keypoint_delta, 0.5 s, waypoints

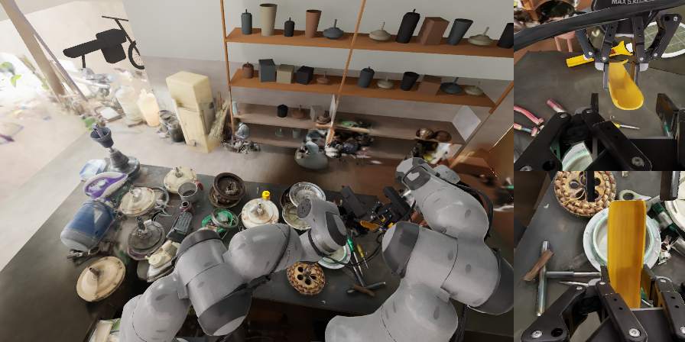R 482 861 528, -56 81 -14, -23 0 97, 36. L 417 814 514, 79 58 20, 24 0 -97, 61. Camera 1111, 0 71 71, 100 0 0

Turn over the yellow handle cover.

R500500500491501535508500464 L519513504498500504500500495
